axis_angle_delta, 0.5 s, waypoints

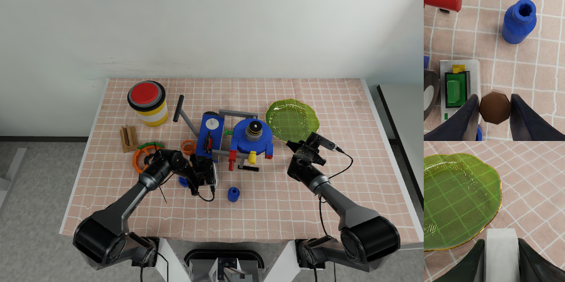R 358 -313 147, 62 -45 -64, -58 -81 0, 25. L 226 83 142, 3 -39 -92, -100 -8 1, 26. Camera -42 36 947, 47 2 -88, 1 -100 -2

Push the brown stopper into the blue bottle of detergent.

right position: 0.0 0.0 0.0; gripper: 0.0
left position: -1.8 -6.9 1.3; rotation: -0.05 -0.09 -1.00 6.4; gripper: 0.0
